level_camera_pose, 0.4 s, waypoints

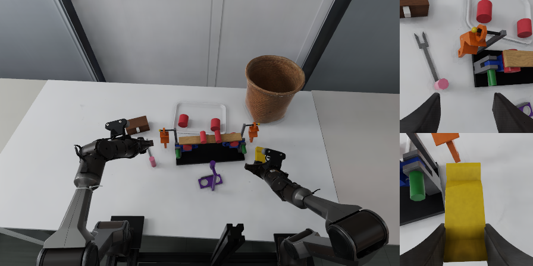R 257 851 422, -6 70 71, 97 21 -13, 36. L -198 717 427, 29 78 56, 94 -34 -1, 51. Camera 937, 1 83 56, 100 -2 0
R564713356494570571597521487036 L450679357529578556594466499051

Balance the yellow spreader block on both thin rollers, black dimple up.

R551696364474560575575562476000 L467675371553572544571434523052
